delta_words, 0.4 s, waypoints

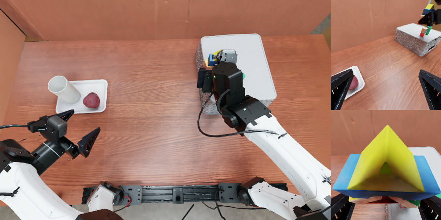R 158 535 342, 1 50 87, 100 1 -2, 85. L -258 503 147, 52 31 80, 84 1 -55, 100. Camera 784, -2 94 35, 100 3 0

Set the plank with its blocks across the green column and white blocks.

R right 45 down 1 away 3 ccw 4 close 4 L right 0 tipaway 0 open 1
